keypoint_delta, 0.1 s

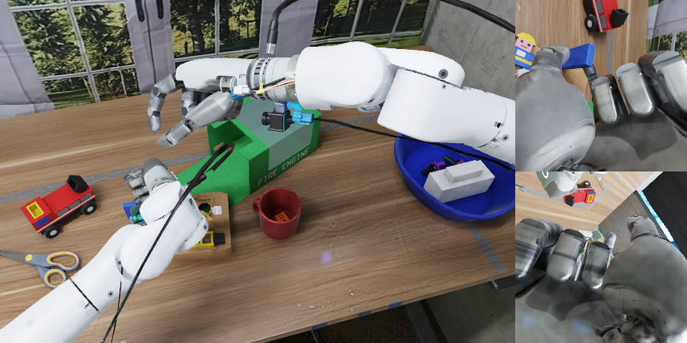R -134 460 421, -57 74 -36, 42 -11 -90, 23, tips -55 -145 232, -52 -176 233, -23 -143 136, -2 -144 133, 17 -151 126. L -246 754 483, -83 56 -4, -6 -1 100, 21, tips -76 147 218, -75 175 218, -45 148 126, -24 150 123, -4 157 116. Camera 852, 0 79 61, 100 0 0

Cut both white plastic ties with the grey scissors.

R500500500498500504502499496t500499500i500501500 L496463502499500505501501496t500501500i500499500r500500500
